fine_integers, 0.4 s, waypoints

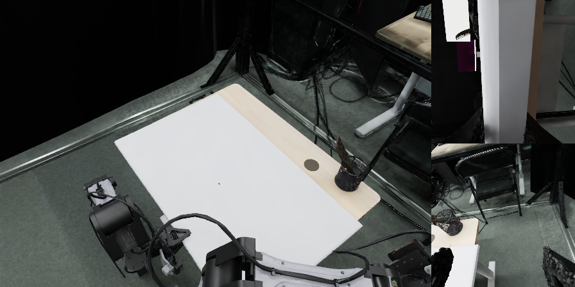R 445 -488 313, 90 8 -42, -3 -97 -23, 80. L 150 -9 11, 97 -22 -12, -12 1 -99, 26. Camera -49 -412 953, 40 52 -75, 79 -61 0
44503,-48759,31269,-24977,2150,-15729,8036,14984,-883,1116,-11903,14651,-13054,2569

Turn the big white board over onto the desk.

44504,-48760,31284,-24974,2136,-15754,8046,15021,-265,904,-11711,14682,-12789,6250
